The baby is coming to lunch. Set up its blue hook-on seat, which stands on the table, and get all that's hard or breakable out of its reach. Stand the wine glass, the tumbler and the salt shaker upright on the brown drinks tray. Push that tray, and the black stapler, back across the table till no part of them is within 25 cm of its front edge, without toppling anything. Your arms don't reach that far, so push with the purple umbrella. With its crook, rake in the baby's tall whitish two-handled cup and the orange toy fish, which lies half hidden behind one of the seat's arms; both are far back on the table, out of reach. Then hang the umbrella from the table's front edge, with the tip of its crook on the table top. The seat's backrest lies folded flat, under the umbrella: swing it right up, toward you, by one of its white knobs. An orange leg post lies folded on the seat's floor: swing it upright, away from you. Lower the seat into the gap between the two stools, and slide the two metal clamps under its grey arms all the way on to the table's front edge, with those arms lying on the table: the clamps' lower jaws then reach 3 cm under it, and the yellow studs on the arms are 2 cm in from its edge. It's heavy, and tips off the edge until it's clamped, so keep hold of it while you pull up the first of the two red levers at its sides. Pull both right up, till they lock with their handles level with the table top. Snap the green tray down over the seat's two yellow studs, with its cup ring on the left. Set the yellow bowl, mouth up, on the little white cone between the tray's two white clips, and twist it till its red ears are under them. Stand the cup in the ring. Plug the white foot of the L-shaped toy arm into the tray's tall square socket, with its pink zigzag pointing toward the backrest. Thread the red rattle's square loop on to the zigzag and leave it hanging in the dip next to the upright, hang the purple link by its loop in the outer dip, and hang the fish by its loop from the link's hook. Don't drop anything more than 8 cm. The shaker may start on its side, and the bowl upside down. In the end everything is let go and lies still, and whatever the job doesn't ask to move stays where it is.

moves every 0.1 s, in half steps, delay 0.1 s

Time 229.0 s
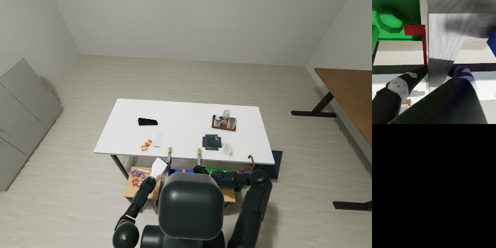C552 R527784364497579561400496501021e595709322 L465784374520583552541444572043e419774280

R506502506 L501502490502532528500
R506502504 L505504488502532526500
R506502504 L509506483502532526500e434448540
R506502506 L513508481502532526500e435440546
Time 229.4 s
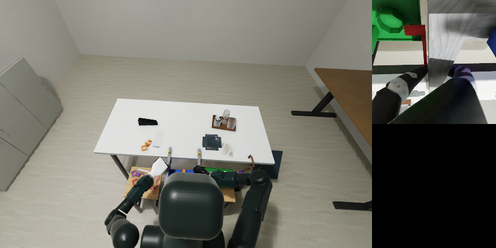C552 R527784364497579561400496501021e595709322 L463784373514585551563453561043e407766286

R506502506 L516514475498536528500
R506502506 L518520471496538528500
R506502504 L522524466494538526500
R506502506 L525530460492540527500e469442546
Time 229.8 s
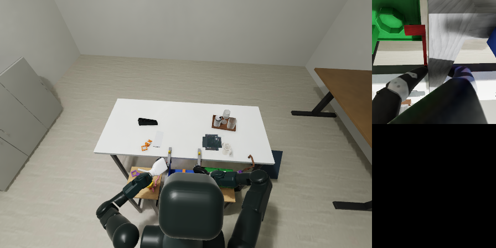C552 R527784364497579561400496501021e595709322 L462783373507585551581464547043e397756294

R506502506 L529536454490540529500e471438552
R506502504 L531540448488544529500
R506502504 L532546440486544529500
R506502506 L534552434484544529500
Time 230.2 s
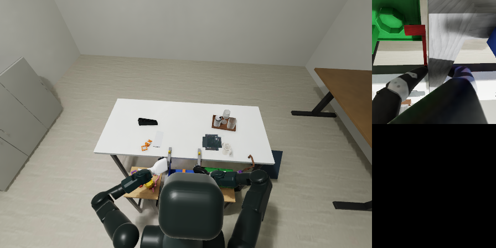C552 R527784364497579561400496501021e595709322 L462782374500585553593480532043e392745303

R506502506 L535560428482544529500e501454548
R506502504 L537566421480546529500e506444554
R506502504 L539580417477540524500
R506502506 L541594415475534516500
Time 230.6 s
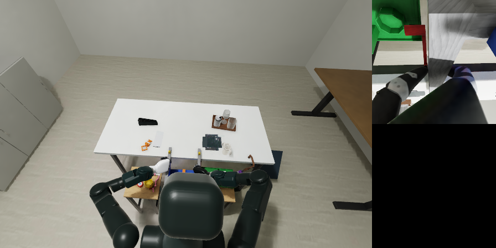C552 R527784364497579561400496501021e595709322 L463781374494582557599496516041e391735311

R506502506 L542600411473528510500
R506502504 L542600409470522508500e521504519
R506502504 L542598409470520506500e522498523
R506502506 L542600411470520506500
